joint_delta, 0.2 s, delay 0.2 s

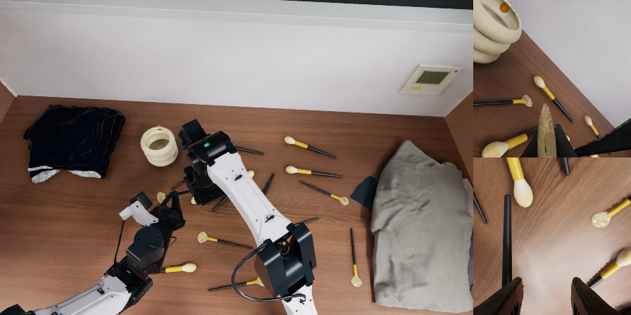R joints 36 129 127 -82 -14 93, 349 53 150, -7 25 -97, -83 -55 -8, 33. L joints -33 77 18 45 -26 -57, 341 117 160, 97 -11 -22, 10 -64 76, 6. Camera 65 -45 903, 47 0 -88, 5 -100 2

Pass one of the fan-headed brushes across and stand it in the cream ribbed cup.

R497421395529522299501 L627461673246649614494
